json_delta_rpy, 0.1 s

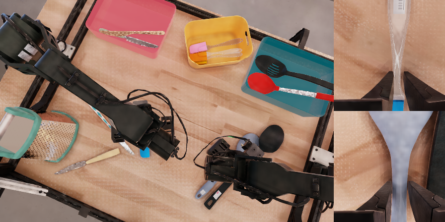R -81 -196 14, 1 -1 -100, -40 -92 1, 14. L -85 87 13, 0 1 -100, 47 -88 -1, 9. Camera -102 6 700, 15 6 -99, 39 -92 0

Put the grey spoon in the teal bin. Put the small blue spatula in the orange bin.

{"right": {"position": {"x": -0.3, "y": -0.6, "z": -0.3}, "grip": 0.00}, "left": {"position": {"x": 0.4, "y": 0.1, "z": 2.2}, "grip": 0.00}}
